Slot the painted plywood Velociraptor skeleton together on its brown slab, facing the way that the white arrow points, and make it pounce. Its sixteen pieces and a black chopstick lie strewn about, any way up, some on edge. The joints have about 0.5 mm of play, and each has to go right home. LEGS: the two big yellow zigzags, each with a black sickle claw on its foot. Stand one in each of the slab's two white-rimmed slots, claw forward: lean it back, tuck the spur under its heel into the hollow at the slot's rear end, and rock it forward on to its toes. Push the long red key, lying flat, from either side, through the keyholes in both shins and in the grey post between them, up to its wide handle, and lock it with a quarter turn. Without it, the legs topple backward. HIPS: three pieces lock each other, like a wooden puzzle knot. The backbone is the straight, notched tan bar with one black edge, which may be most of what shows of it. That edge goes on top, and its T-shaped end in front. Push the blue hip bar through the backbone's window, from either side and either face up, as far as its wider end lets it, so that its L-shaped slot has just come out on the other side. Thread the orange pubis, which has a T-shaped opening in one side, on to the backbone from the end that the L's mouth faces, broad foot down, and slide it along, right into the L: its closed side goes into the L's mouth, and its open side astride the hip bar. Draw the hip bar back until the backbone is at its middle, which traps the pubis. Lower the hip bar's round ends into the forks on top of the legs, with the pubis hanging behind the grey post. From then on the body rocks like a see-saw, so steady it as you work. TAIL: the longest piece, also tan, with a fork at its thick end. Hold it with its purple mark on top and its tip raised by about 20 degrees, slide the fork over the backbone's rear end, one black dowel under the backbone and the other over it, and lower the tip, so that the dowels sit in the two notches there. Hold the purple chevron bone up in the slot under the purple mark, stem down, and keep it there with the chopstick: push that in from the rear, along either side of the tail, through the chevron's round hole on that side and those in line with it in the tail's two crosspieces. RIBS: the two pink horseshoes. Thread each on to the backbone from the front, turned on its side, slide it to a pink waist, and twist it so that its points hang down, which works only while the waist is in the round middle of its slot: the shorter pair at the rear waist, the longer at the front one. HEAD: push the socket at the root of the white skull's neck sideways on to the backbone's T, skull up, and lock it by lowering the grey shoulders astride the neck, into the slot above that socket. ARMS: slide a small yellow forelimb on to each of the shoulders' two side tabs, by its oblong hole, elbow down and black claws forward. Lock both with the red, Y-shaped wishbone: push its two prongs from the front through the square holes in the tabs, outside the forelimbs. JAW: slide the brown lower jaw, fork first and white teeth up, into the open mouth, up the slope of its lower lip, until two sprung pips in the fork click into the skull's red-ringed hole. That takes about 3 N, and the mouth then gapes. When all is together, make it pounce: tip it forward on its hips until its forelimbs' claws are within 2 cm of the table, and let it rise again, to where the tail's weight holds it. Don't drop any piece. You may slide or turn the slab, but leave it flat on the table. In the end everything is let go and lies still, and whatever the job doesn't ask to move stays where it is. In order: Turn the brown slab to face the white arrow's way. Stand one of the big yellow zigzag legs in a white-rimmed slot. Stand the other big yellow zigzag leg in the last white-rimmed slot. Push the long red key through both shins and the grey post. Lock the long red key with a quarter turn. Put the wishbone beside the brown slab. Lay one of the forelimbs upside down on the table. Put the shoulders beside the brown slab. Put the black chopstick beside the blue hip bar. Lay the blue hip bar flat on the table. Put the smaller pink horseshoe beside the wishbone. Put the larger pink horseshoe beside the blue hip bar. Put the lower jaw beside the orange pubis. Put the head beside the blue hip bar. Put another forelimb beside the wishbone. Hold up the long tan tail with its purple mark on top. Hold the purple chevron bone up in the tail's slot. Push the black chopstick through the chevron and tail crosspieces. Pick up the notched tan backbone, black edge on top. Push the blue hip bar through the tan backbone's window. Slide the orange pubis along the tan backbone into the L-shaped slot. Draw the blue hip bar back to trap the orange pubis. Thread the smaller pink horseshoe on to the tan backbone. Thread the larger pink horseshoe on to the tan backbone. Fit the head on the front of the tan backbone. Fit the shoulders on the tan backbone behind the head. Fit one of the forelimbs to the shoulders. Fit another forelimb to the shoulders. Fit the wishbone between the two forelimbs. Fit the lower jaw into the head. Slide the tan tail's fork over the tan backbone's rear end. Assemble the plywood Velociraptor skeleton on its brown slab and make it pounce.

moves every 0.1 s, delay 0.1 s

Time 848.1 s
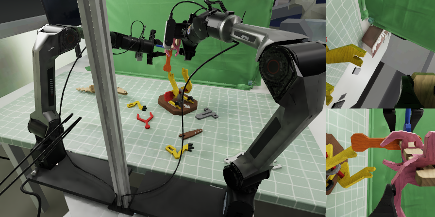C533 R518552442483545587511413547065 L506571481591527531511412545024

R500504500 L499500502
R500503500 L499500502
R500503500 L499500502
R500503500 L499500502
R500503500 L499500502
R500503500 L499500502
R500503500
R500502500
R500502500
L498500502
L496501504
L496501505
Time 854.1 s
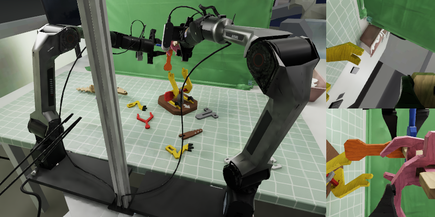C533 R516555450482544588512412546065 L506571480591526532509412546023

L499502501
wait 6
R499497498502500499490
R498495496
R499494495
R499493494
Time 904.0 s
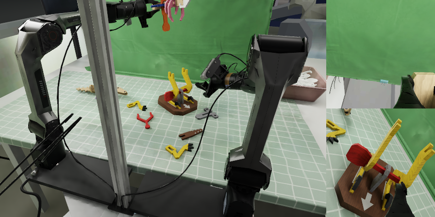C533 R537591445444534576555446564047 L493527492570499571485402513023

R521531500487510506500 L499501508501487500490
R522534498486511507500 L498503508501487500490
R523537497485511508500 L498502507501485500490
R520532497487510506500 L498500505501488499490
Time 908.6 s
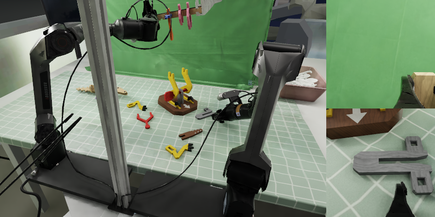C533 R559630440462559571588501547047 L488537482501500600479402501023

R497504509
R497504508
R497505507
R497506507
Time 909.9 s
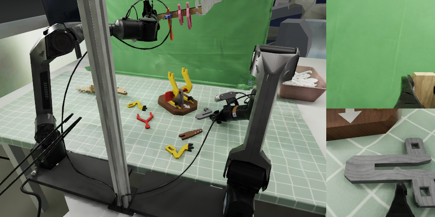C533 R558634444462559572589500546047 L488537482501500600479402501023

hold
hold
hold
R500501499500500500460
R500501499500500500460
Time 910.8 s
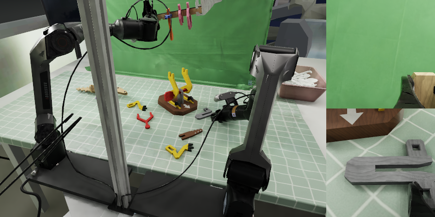C533 R558634444462558572589500546022 L488537482501500600479402501023

hold
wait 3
R499488499 L509510507503504502490
R498474500 L518519514506507505490
R498475500 L517519513505507504490
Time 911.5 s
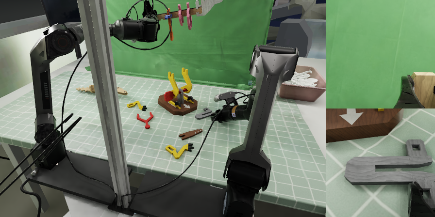C533 R557633444462559572589500546022 L488538482502499600480402499023

R495464503504501501490 L517522513503507505490
R492456506507500502490 L516522512502507505490
R489448506509500503490 L515523513503508505490
R491460505507499503490 L511517510502506504490
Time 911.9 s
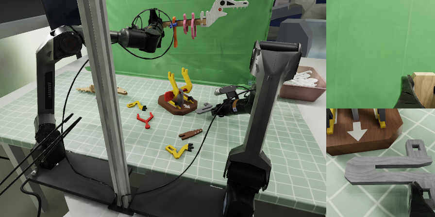C533 R557625444462557573589500546022 L494545486510495599485401496023

R489459503508499503490 L510519508501506503490
R486455501509498503490 L510521508500506504490
R483446500511498504490 L512525509500507504490
R485455500509497504490 L509521508499506504490
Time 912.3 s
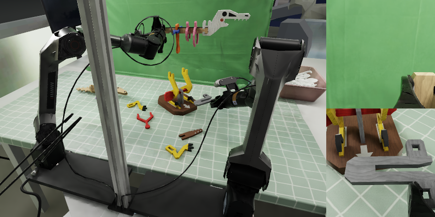C533 R554614444461552576589498546022 L498551489517494598489401496023

R484456498509497504490 L509523507498506504490
R483454496509497504490 L508524506498506504490
R481448494510497504490 L508527507498506504490
R484457495509497503490 L506523506498505503490
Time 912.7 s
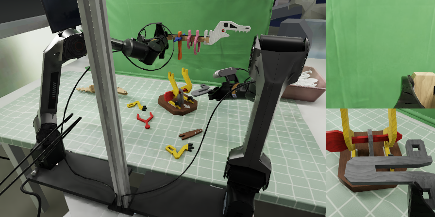C533 R550603444459545579588497548022 L502558490524496597493400497023

R483458493508497503490 L503514504499503502490
R482456490509496504490 L499506502
R479450488510496504490 L497502502
R483459490508496504490 L497502502
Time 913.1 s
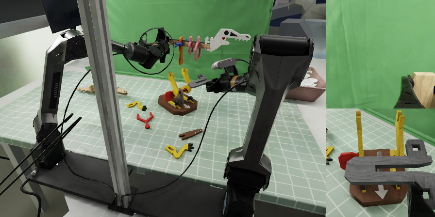C533 R546592442456538581587495550022 L504562491527497596495400498023

R483458490507497505490 L497502502
R482456489508498507490 L497502502
R481449487509498508490 L497502501
R484458490508498506490 L498501501
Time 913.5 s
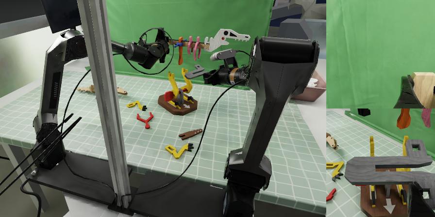C533 R541581439453531583586495551022 L503563491527497596496400499023

R487455494507501511490
R489451498506503515490
R490449499506505516490 L500498500
R495447504506507518490
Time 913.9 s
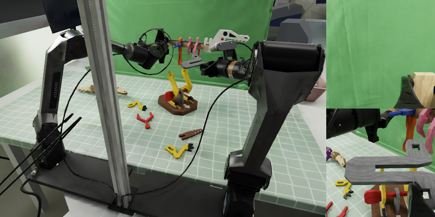C533 R537571437451523584587501550022 L503563492527498596496400499023

R499447508505509521490
R503449511504510523490
R505452512503510525490
R506456513502509525490
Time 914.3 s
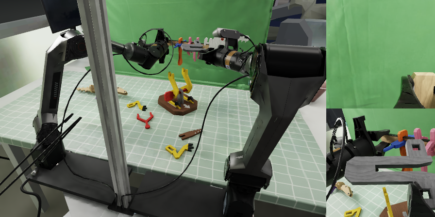C533 R537560440456512589589519542022 L503563492527498596496400499023

R507459514502509525490
R507464514501508525490
R508469515500508526490
R508473515498508526490
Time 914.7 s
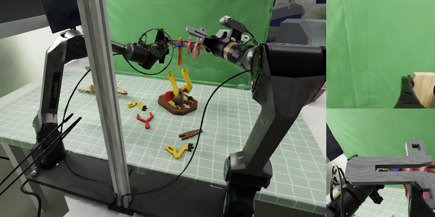C533 R539551445464502593585542532022 L503563492527498596496400499023

R508474515498507526490
R507475514498507526490
R506476513498506526490
R505478513498505526490
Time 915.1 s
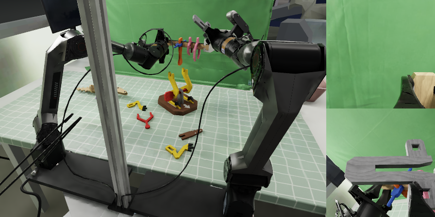C533 R541547450472499596573565522022 L503563492527498596496400499023

R504479512498505526490
R502481511498504526490
R502482510498504526490
R501483510498504526490
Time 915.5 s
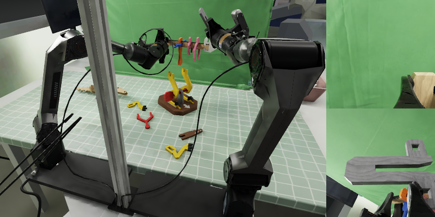C533 R542545455479498598554583514022 L503563492527498596496400499023

R500483510498504526490
R498484509497503526490
R498485508497503527490
R496486508497502526490
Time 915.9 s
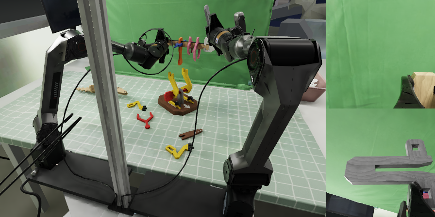C533 R542545458485499599531595505022 L503563492527498596496400499023

R495487508497502526490
R496490505499501519490
R497492502501500512490
R498493500503500506490
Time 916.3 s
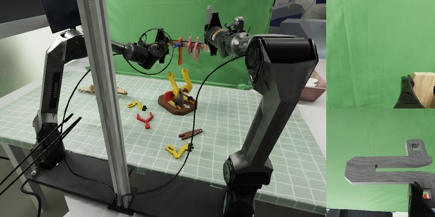C533 R541546461488502599508600499022 L503563492527498596496400499023

R498494499503500504490
R498495499504500504490
R498493499504499503490
R498490499504499502490
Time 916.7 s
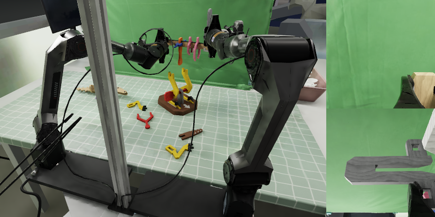C533 R541548461489503599504600497022 L503563492527498596496400499023

R498487498504499501490
R497486498505499501490
R497486498505499501490
R498486498504499501490
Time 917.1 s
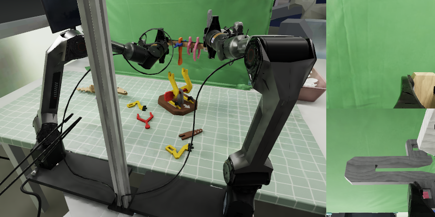C533 R541549461488503599503600497022 L503563492527498596496400499023

R499488498504499500490
R499490498
R499491498
R499492499
